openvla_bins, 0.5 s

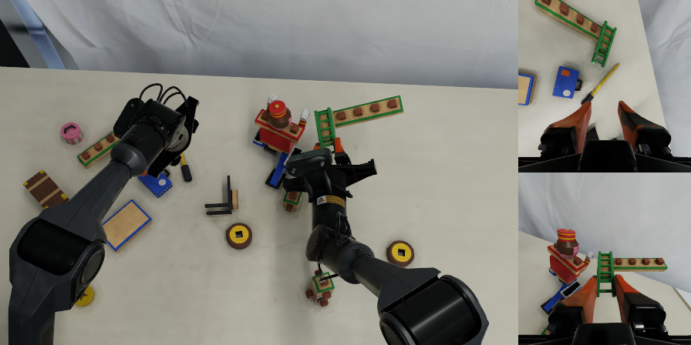R 127 -45 946, 7 -73 68, 93 -20 -32, 31. L -162 -61 1025, -2 8 100, 46 -88 8, 46. Camera 989, 0 -46 -89

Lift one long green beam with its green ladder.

100 115 108 140 147 102 0 145 125 114 122 162 92 117
